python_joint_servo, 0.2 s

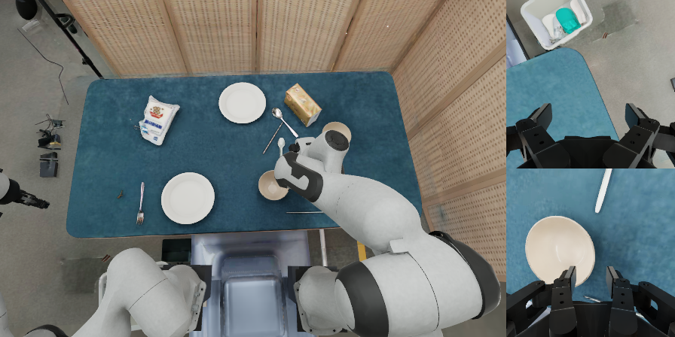R joints -2 -7 14 -158 28 148 -70, 367 -151 108, -6 21 -98, 23 -95 -22, 36. L joints -47 -99 72 -123 88 70 165, 262 704 192, -1 0 -100, 32 95 0, 85. Camera 72 4 1107, 32 -1 -95, 1 -100 1
right.servo_j([-0.042, -0.122, 0.248, -2.759, 0.480, 2.576, -1.230])
right.gripper.move(0.036)
left.servo_j([-0.816, -1.734, 1.257, -2.142, 1.538, 1.214, 2.886])
left.gripper.move(0.085)

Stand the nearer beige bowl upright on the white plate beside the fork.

right.servo_j([-0.042, -0.052, 0.240, -2.719, 0.501, 2.599, -1.271])
